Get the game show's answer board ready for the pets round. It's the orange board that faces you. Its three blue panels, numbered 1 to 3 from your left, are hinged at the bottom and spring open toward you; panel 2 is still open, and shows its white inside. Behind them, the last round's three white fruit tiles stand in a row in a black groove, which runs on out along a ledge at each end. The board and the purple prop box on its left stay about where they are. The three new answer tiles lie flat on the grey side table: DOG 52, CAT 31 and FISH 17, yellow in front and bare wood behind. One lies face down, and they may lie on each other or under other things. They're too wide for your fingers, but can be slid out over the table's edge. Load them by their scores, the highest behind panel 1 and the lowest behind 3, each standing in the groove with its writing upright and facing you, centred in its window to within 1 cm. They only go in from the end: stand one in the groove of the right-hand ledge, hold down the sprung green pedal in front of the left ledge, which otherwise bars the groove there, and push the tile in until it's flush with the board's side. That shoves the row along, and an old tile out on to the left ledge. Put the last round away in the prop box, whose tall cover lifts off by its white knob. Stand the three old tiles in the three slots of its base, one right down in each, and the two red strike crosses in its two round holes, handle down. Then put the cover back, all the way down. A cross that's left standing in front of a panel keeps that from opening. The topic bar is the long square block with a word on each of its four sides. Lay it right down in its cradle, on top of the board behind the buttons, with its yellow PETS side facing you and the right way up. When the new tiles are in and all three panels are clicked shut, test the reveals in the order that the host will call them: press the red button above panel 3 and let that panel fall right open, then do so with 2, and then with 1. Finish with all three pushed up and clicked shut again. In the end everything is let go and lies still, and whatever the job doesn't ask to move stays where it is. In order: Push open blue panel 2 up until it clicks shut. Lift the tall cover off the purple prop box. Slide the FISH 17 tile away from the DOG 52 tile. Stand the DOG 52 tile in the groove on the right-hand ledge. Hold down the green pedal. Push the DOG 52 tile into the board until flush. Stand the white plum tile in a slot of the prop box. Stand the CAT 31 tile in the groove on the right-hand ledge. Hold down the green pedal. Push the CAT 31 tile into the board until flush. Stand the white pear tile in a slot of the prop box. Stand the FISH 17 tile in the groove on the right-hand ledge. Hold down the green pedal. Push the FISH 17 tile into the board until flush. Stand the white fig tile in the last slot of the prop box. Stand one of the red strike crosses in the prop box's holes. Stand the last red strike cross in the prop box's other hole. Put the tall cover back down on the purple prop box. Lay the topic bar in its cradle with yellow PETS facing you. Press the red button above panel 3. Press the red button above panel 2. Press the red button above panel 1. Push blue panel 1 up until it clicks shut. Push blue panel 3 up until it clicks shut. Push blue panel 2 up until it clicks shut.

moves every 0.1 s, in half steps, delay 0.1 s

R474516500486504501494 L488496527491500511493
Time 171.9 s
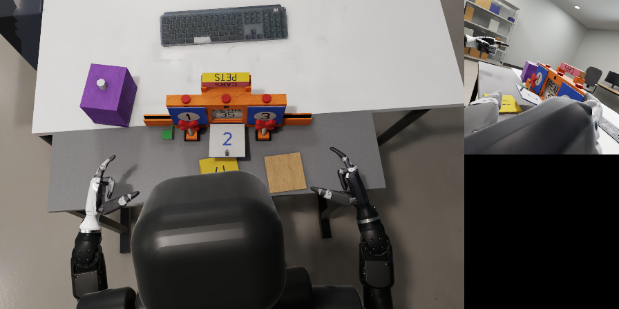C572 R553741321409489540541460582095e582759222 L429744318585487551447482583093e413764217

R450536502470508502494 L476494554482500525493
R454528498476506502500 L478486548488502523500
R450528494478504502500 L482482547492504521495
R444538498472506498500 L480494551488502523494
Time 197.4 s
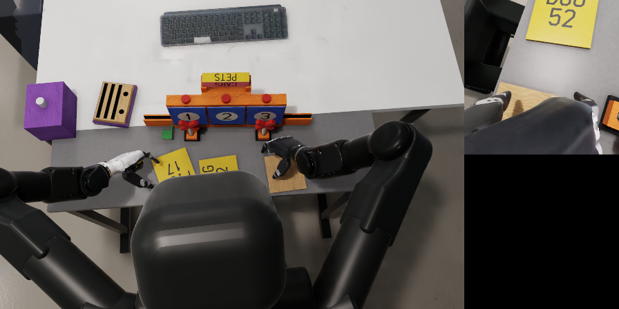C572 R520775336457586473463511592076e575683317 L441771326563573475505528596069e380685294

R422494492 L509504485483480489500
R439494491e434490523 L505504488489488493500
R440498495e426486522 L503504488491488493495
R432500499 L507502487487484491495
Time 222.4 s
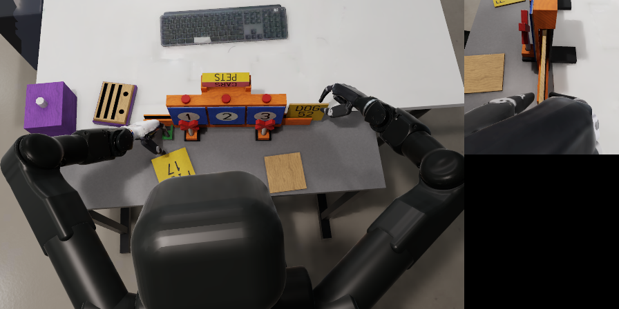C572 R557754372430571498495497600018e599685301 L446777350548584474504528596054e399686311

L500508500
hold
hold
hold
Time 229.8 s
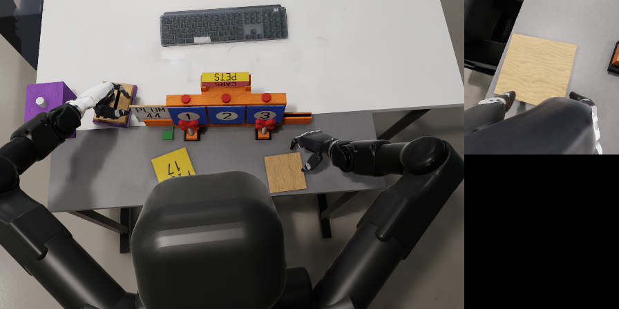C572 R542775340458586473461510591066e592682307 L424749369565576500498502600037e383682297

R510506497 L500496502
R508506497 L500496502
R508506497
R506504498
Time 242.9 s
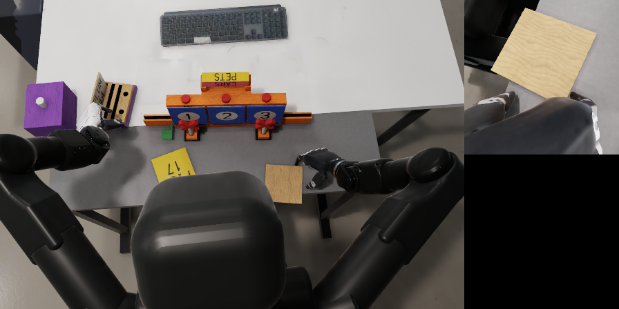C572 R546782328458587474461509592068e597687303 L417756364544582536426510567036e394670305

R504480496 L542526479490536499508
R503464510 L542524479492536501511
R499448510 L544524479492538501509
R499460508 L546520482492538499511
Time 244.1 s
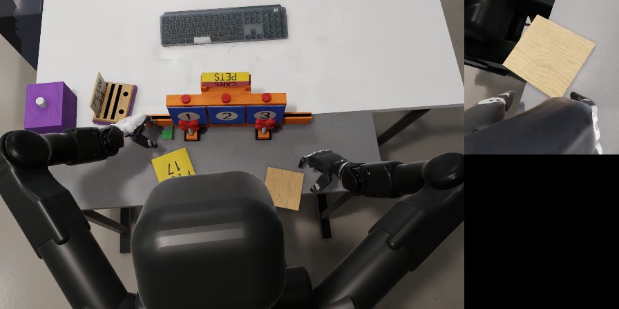C572 R547775325458587472461510592068e600682299 L442767352551584484490525596054e398676309

L512508495498510500500
L508508497498510500500
L508508497498510500500
L512506497498510500500
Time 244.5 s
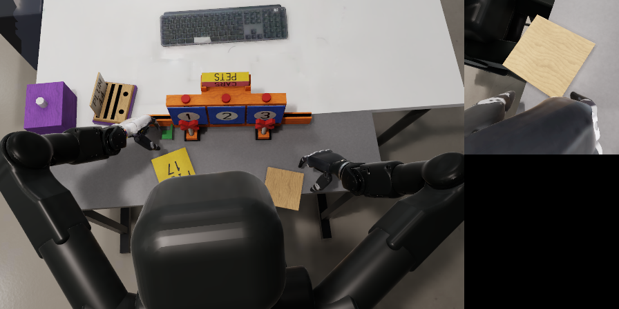C572 R548775325458587473461510592068e600682299 L444768351550584479496526596054e398677309

L514506497498510500500
L512506497498510500500
L508504499498506500500
hold
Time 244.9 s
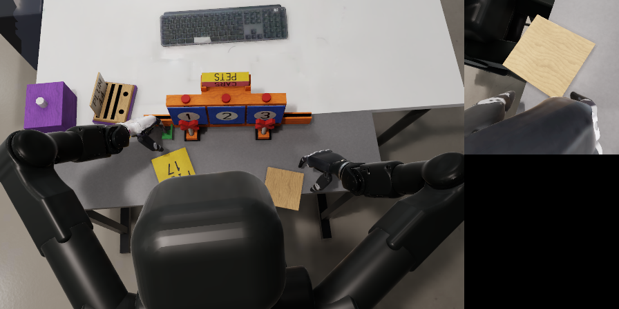C572 R548775325458587472461510592068e600682299 L446769351549583475502527596054e400678310

hold
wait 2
R497498488513504509496
R494496477526510520500
R497502460528512522495
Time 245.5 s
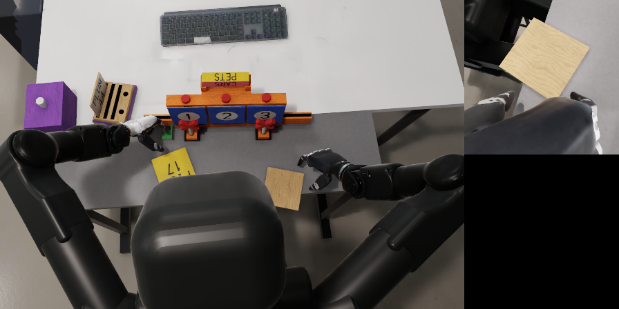C572 R546773326452586484463497593068e602684296 L446769350549583475503528596054e400678310

R500510450526510520500
R498512448527508516494
R498514448529508514495
R498514446529508512493
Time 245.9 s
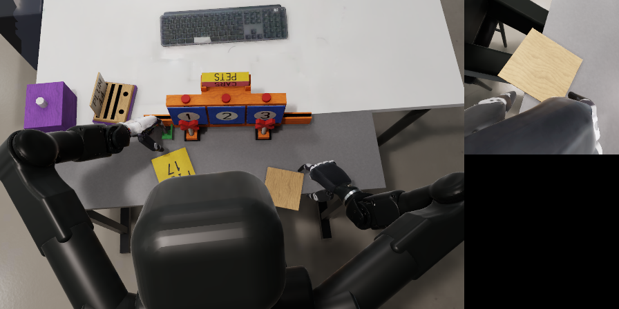C572 R546772320442582504469474591063e607692291 L446769350549583474503528596054e400678310

R498518444529508508495
R494518443530508506493e530594420
R493518441530508506495e537602387
R507522440529510508493
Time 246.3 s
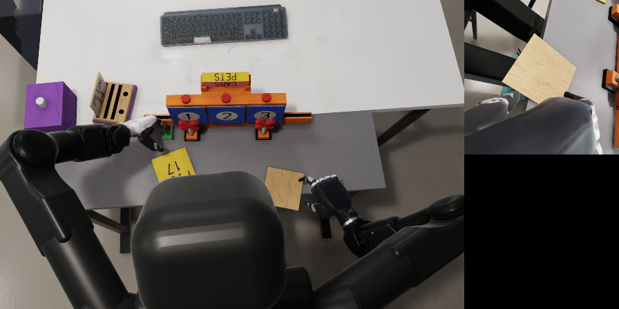C572 R544772313438574527474449582054e611706282 L446769350549583474503528596054e400678310

R508524452516512499495
R510526453516516495500e509618238
R499514458529518492500e486628222
R520518451537530489495e464626224
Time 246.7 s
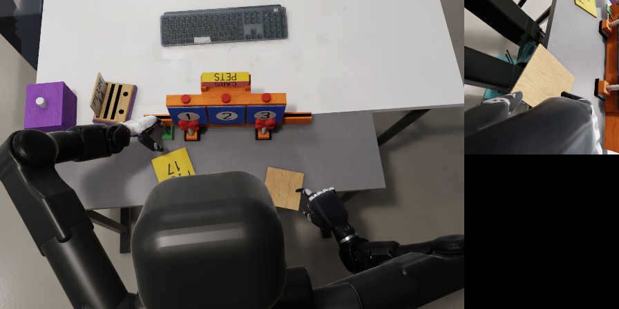C572 R540773307434565538477434572048e614722258 L446769350549583474503528596054e400678310

R536528447543538483492
R543536443546542482495
R536544445541544483500
R520548451533540491500e396586347
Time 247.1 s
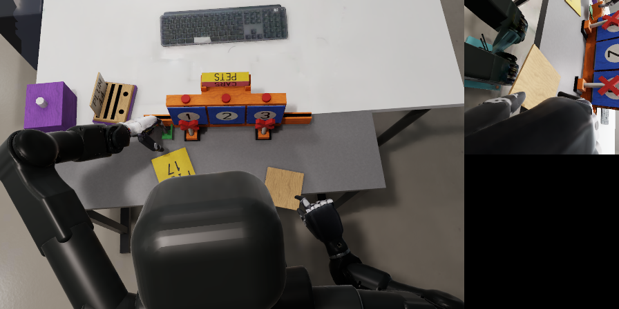C572 R542774302447553566480417551040e606739232 L446769350549583474503528596054e400678310

R502542470526532496500
R493532487522524498500
R490520495516516499500
R494516500514514499500e434536467
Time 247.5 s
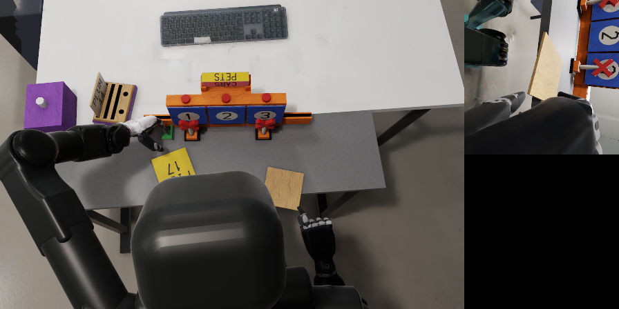C572 R541779299459543581486410540040e591750217 L446769350549583474503528596054e400678310

R494516502514512497500e430536468
R494520502514516499500
R492518501514514499500
R492512501508508499500
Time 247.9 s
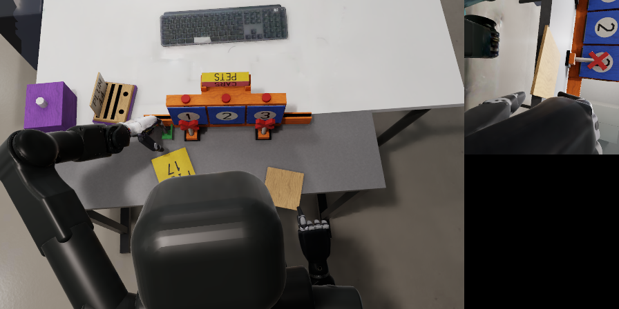C572 R541783300468534589486406531040e580757213 L446769350549583474503528596054e400678310

R496504502e475508490
Re485504489
hold
R498504496
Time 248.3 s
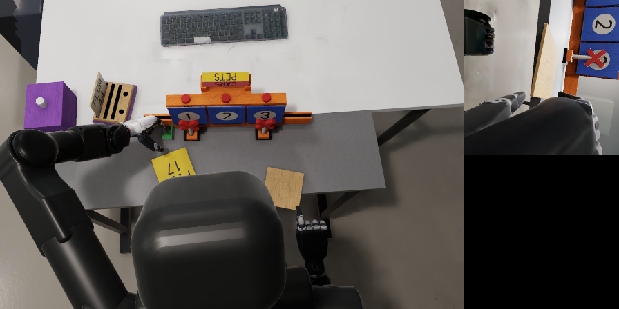C572 R541782301470532590486405529040e576758212 L446769350549583474503528596054e400678310

R498504496
R498504496
hold
hold
hold
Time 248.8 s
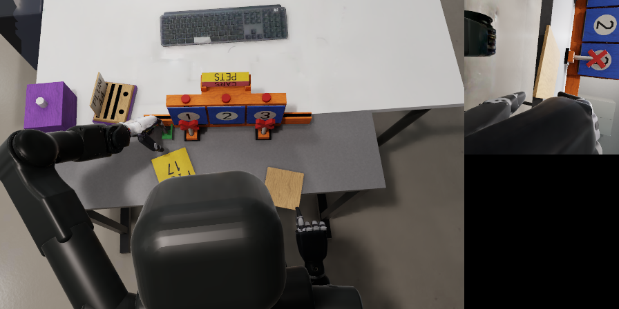C572 R540783300470532590486405529040e576759213 L446769350549583474503528596054e400678310

hold
R495506516500500500495
R488512531500500500495
R482514545500500500494
R482512549e456528523
R489504533502498500469e463520509
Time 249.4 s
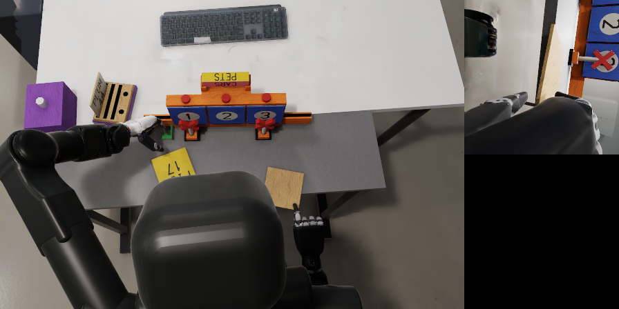C572 R538786305470534589485406530033e574761215 L446769350549583474503528596054e400678310

R499500516502504504470
R500498504500502502495
hold
hold
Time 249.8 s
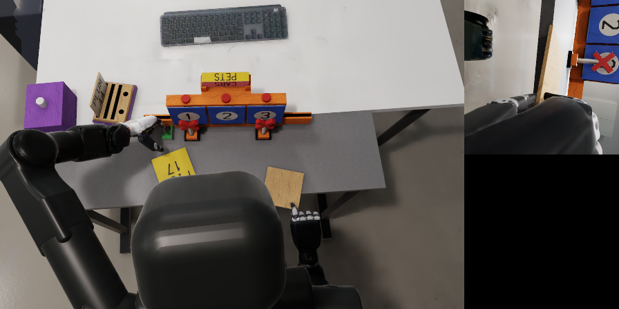C572 R537786308470533590487405530005e569763216 L446769350549583474503528596054e400678310

hold
R501476508512494505499
R499450514523488508499
R501434518529486510499
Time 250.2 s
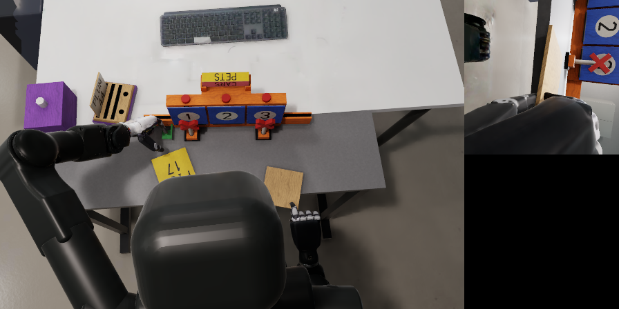C572 R537784308467528590488404526005e568763216 L446769350549583474503528596054e400678310

R502432520529484510499e436520499
R505458514519494508499
R509486507505506508499
hold
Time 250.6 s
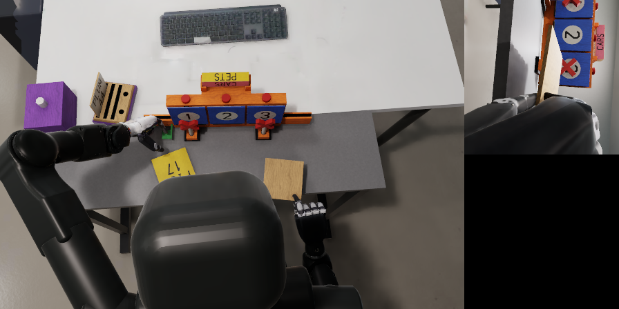C572 R537774311459513590492401510005e563766217 L446769350549583474503528596054e400678310

hold
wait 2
R496494504488492499499
R493490508474484498499
R493480508470480498499
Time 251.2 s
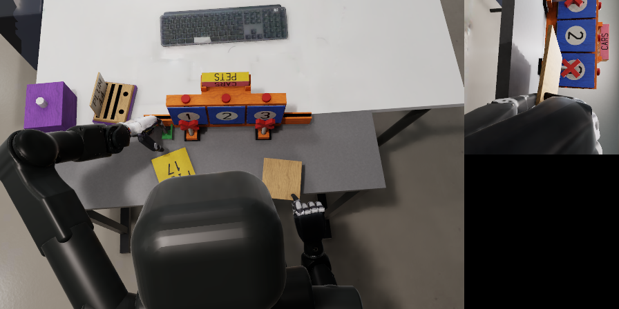C572 R536774312455521587491402520005e564765216 L446769350549583474503528596054e400678310

R496480506470480498499
R494478506470480500499
R494478506470480500499e577470512
R491476507470480500499e582468523
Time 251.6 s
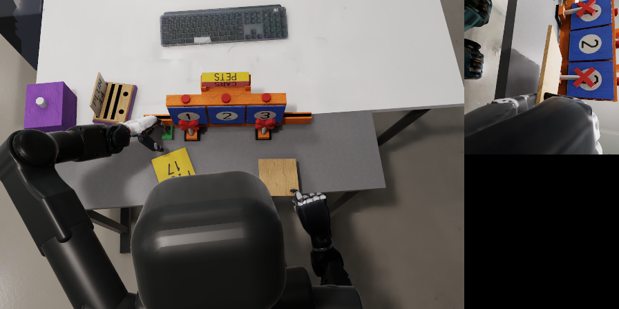C572 R536772314446538575489408538005e572761214 L446769350549583474503528596054e400678310

R491478509470478498499
R489474513472478500499
R489474517472480502499
R490472519472480502499
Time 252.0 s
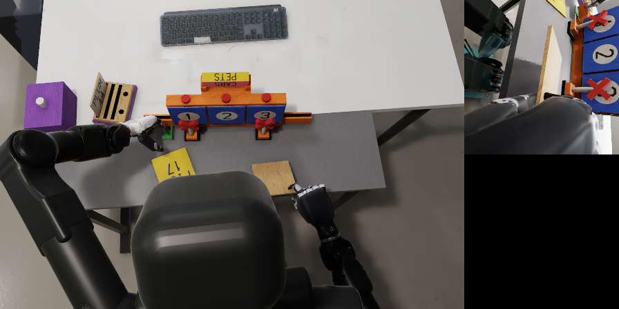C572 R534769315436553555484420558005e585756219 L446769350549583474503528596054e400678310

R490470519472482502499
R492470521472482502499
R490470523472482502499
R492470525472484502499
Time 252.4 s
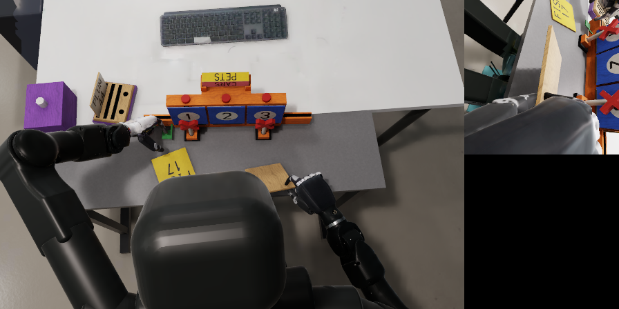C572 R532766317428562532478436573005e593752229 L446769350549583474503528596054e400678310

R490468525472484502499
R490466527472486504499
R488466529472486504499
R488464531472488504499
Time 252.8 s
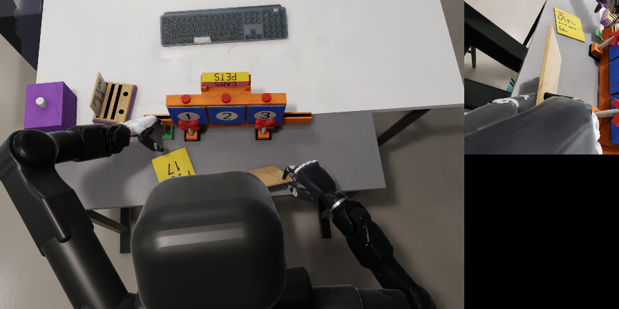C572 R530762320424564509472454584005e599748242 L446769350549583474503528596054e400678310

R487464533470490504499
R487466533468492503499
R485464535468492501499
R483460537468496499499
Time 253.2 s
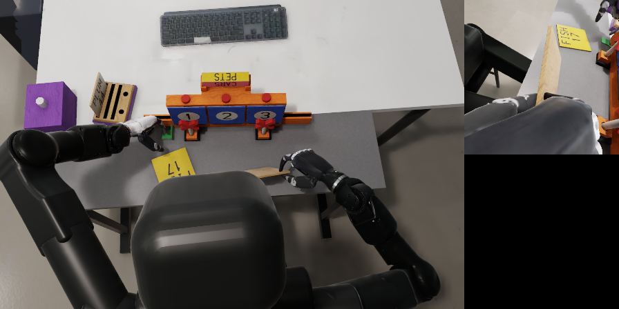C572 R528757324421561488467475591005e602742257 L446769350549583474503528596055e400678310

R481458539468498499499
R483458543469500491499e561282643
R500460548470502480499e531274639
R499450558470508474499
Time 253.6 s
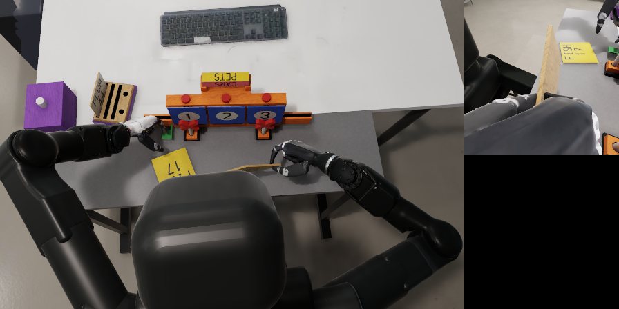C572 R522752328420552471465499594005e607723277 L446769350549583474503528596055e400678310

R491440561472510470499
R485434563477512464499
R483430567479514456499
R489438559487512463499e409298585
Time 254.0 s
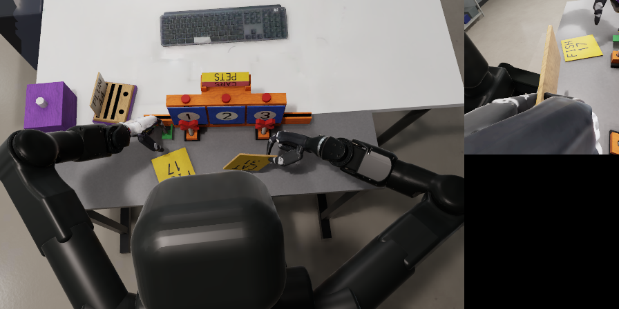C572 R519747333426555462469522593005e603693295 L446769350549583474503528596055e400678310

R498446550496510470499e429346557
R501456540504506480499
R498466528509500491499
R497484512
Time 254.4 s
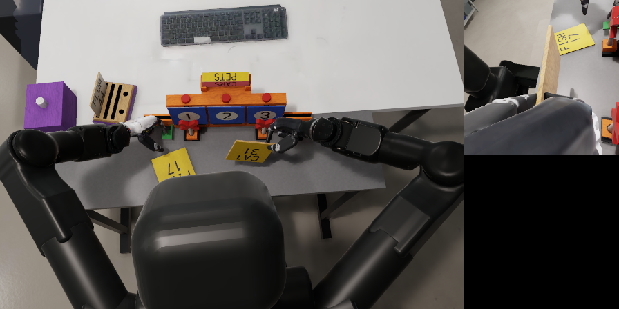C572 R518741339432563464476527593005e595675303 L446769350549583474503528596055e400678310

hold
hold
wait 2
L520466479504498500500
L539430459506498500500
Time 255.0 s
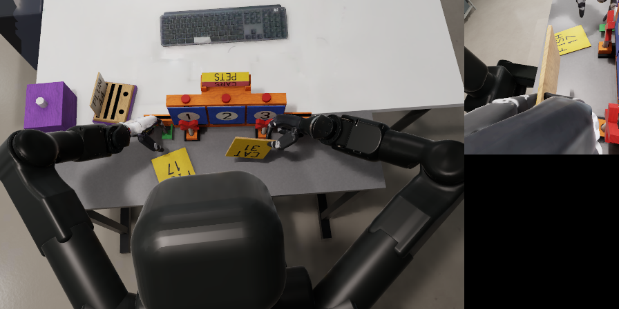C572 R518740340432564464476527593005e595674303 L447769350549584475502528596055e400677310

L563406461508498499494
L572396482512496499494
L585406489512498499494
L595414491512500501495e575424510
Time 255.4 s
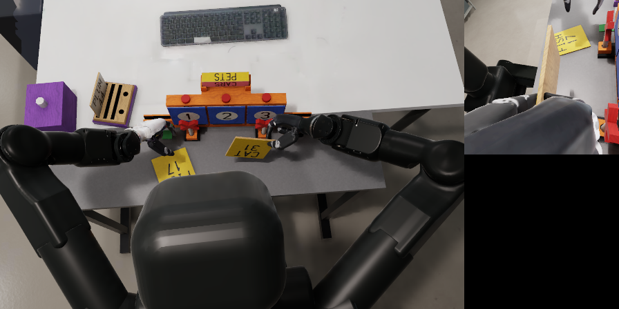C572 R518740340432564464476527593005e595674303 L460753343550584481498523597053e405665309

L591432493510502501493e585432513
L581446494510504503500
L571456496508500501500
L544474495
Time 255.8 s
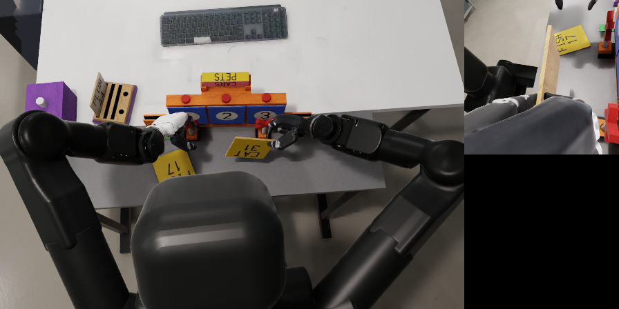C572 R518740340432564464476527593005e595674303 L475742342551585486496518598045e417655311

L549472494e570456498
L555470494504498502500e587448495
L567462495510500503500
L549472494508502501500
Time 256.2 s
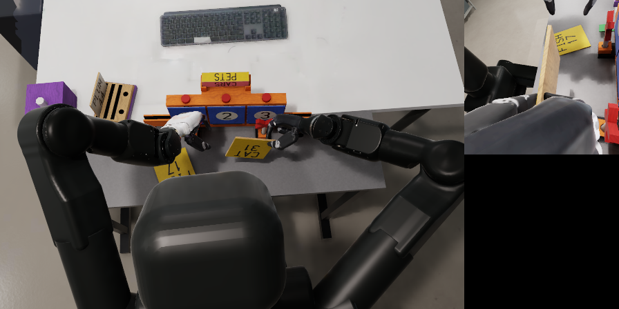C572 R518740340432564464476527593005e595674303 L485737342551585489495516599045e430649311

L563462491506500500500e578458482
L583448493508496501500e605444468
L569454495512504503500
L532476501508506501500
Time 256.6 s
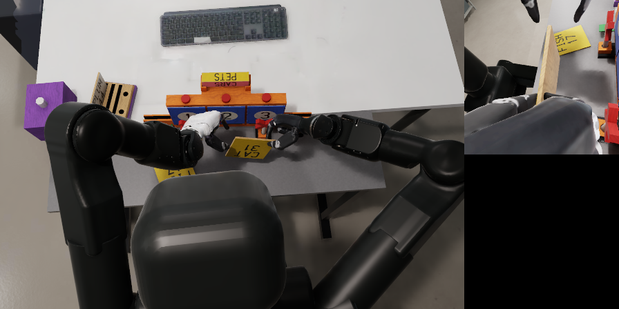C572 R518740340432564464476527593005e594674303 L498730339551586492495512599045e442643309

L502494502
L498498504
hold
L498498502
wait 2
L506512498500498500495
L512524497500498502495
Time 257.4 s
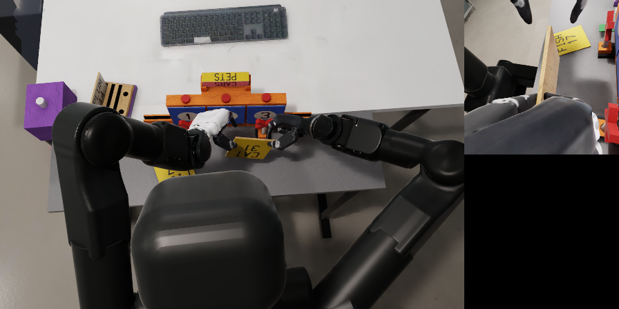C572 R518740340432564464476527593005e594674303 L498729340551585494495511599043e446641308

L515530493
L512522495e536506501
L510516497498498500500e532502499
L506518496
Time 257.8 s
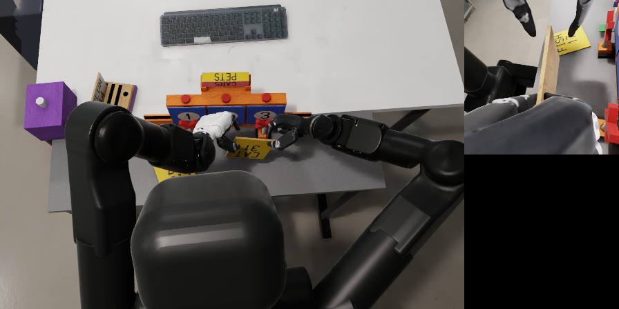C572 R518740340432564464476527593005e594674303 L500734339551586493493512599040e449643309

L510514495
L510514497
L510516497
L510518497498498500500
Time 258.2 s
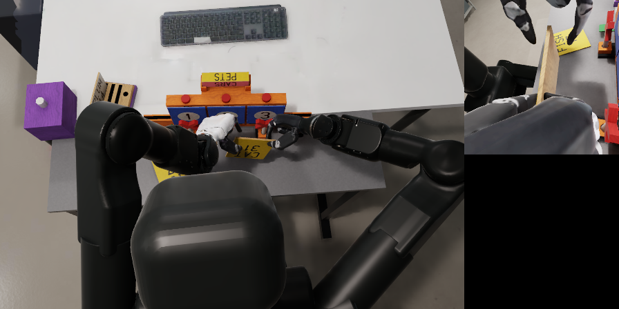C572 R518740340432564464476527593005e594674303 L502736339551586493494511599040e452644309

L506514496
L504508496500498500463
L504502498500500500463
L504502496498500502490
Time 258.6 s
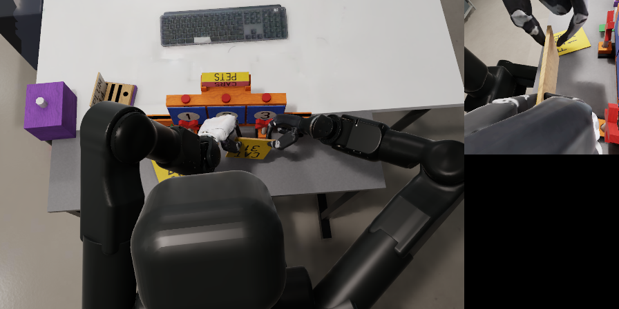C572 R518740340432564465476527593005e594674303 L502737339551586494493512599004e453646310

hold
hold
hold
hold
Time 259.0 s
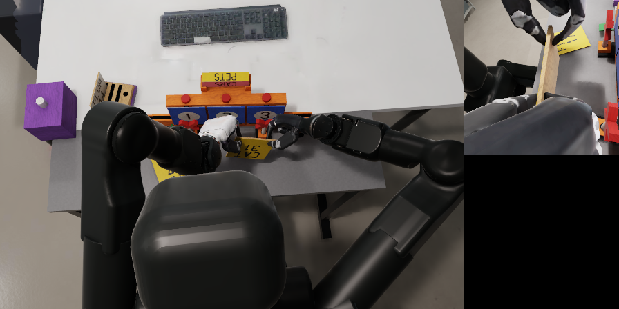C572 R518740340432564464477527593005e594674303 L503738339551586493492512599004e453646310

hold
hold
hold
R500500500500500500539
R500502500500500500539
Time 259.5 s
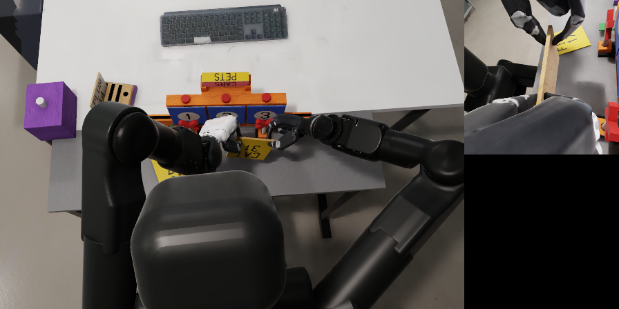C572 R518741340432564464477527593012e594674303 L502738339551586493492513599004e453646310

R500500500500500500523
R500500500500500500505
hold
hold
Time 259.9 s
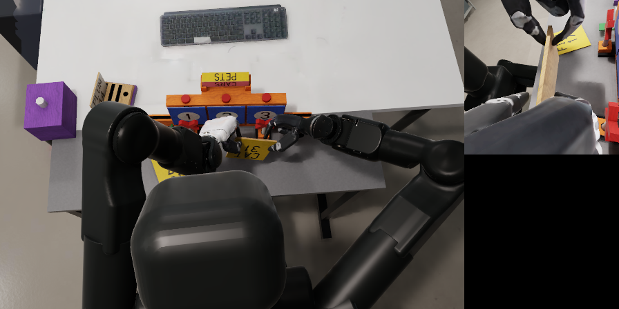C572 R518741340432564464477527593032e595674303 L502738339550586493492513599004e453646310

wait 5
R519482510 L490508495500500496500
R540464521 L481516490500500494500
R536466525 L481514492
R530474522503510508500e512472481 L484504499499494482500
R523484512499512518500e514480481 L490492505501492466500
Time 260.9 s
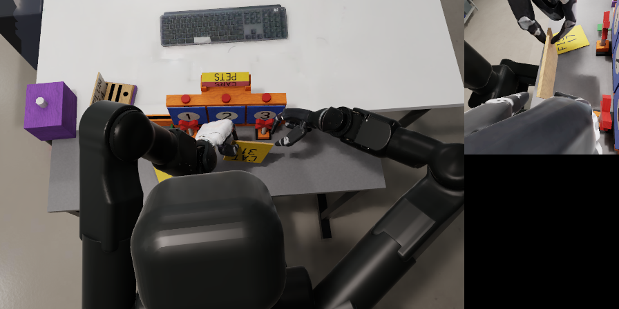C572 R523736342431563464476528593032e597672300 L501739337554584493493513599004e450648312

R527488510498514520500 L484494505497488462500
R529490510498516520500 L480498504495488461500
R522496506496516522500 L484496505495488459500e398566522
R518502503494514522500 L482496505495488459500e394576518
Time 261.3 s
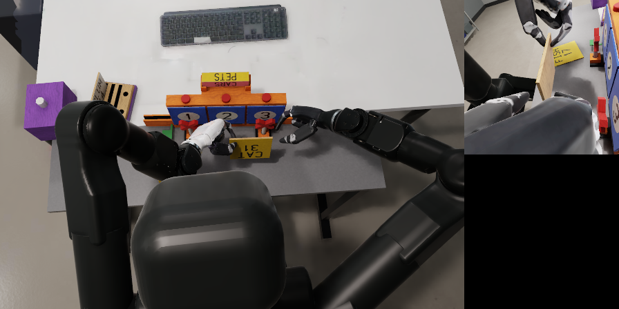C572 R527733343419550469480526594032e600671296 L498737338575566497491515598004e435657316

R514502501494514522500e515512485 L482498505493486457500
R514502501494516522500e515512485 L484498505493486457500
R512504501496516522500 L486496505495488459500
R510504501494514522500 L484496505495488459500e408600491
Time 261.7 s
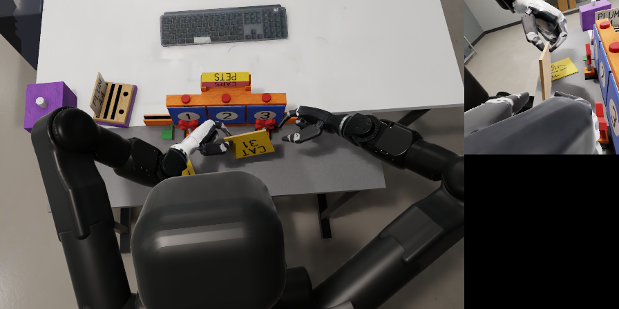C572 R528732344411537474483526595032e603673294 L497736339589545500489521597004e421669317

R508506499494514522500 L484496505495488459500e407612483
R504502498494514522500 L477500508495486459500
R502504496494514522500 L479502506495486459500
R498504496494514522500 L483498507495486459500e444606470
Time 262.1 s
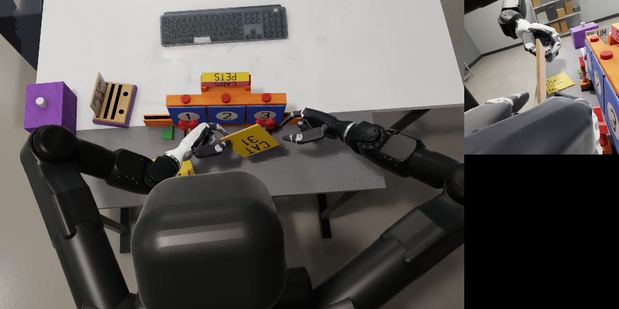C572 R529731344404522482488526596032e605677292 L495734339598520504491525596004e407687315

R496504496494514524500 L486500505495488461500e447612462
R496504496494514524500 L482504505493488459500
R494504496494514522500 L482504505493488459500
R490504495494512522500e513548487 L486498503495488459500e475602456
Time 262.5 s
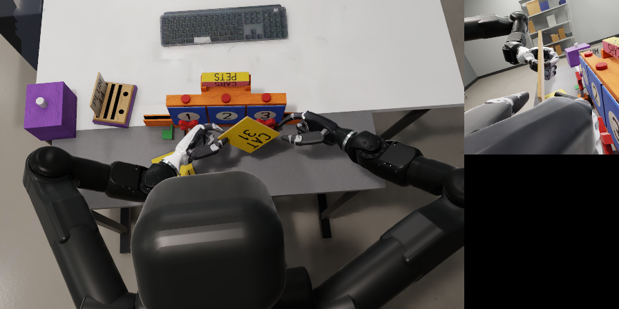C572 R528731344401506491493527596032e607682291 L493732340599493511491530595004e399705309

R488504495494512524500e513556485 L486498503497488462500e480608448
R488508495492514523500 L484502503495488459500
R487512491490514523500 L484504503495488459500
R481506492492512523500 L490498501495490459500
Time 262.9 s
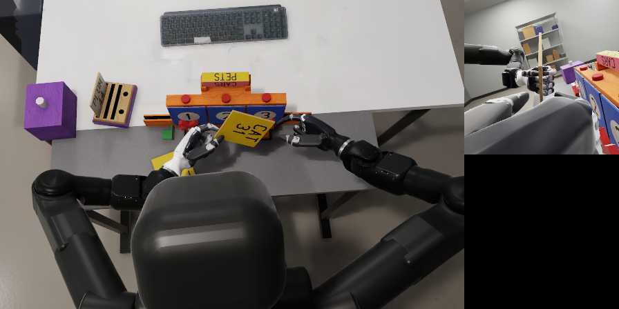C572 R526730344401489501497529596032e609691289 L490730341592464519494533594004e397725299

R479504492494512524500e503562488 L490500501495490457500
R476504494494512524500e503572484 L490500501495488457500e530616420
R479508490492512523500 L488502501493488461500
R481512490490510519500 L492504499495490465500
